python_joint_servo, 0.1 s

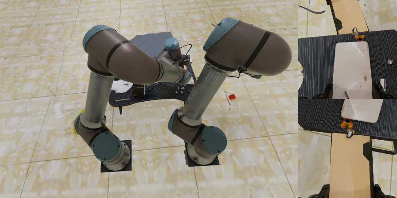R joints 51 -66 115 -129 -82 39, 482 -402 -2, -4 21 -98, 98 20 0, 71. L joints 42 -60 106 -147 -104 -136, 475 -191 29, -6 -29 -96, -100 5 4, 63. Camera -172 47 930, 49 -1 -87, -6 -100 -2
right.servo_j([0.891, -1.159, 2.013, -2.255, -1.428, 0.687])
right.gripper.move(0.071)
left.servo_j([0.738, -1.039, 1.847, -2.563, -1.823, -2.368])
left.gripper.move(0.063)

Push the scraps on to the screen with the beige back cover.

right.gripper.move(0.061)
left.servo_j([0.738, -1.034, 1.846, -2.564, -1.823, -2.367])
left.gripper.move(0.053)
